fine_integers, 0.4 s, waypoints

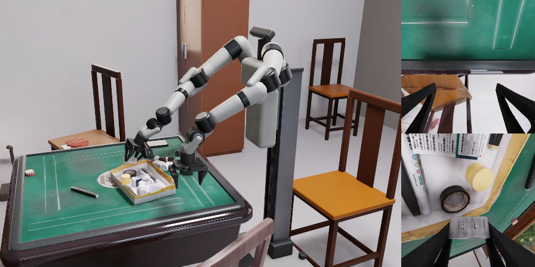R 623 -11 87, 46 -12 -88, 86 32 40, 45. L 474 376 128, 0 0 -100, -100 0 0, 89. Camera 890 1712 840, -31 -89 -34, -94 33 0
62310,-1140,8671,15848,21539,2454,4461,47386,37648,12778,-22243,22169,30,8859

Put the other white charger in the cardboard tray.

61882,-1038,8813,16782,21265,1606,3428,47382,37671,12761,-22244,22166,39,9000
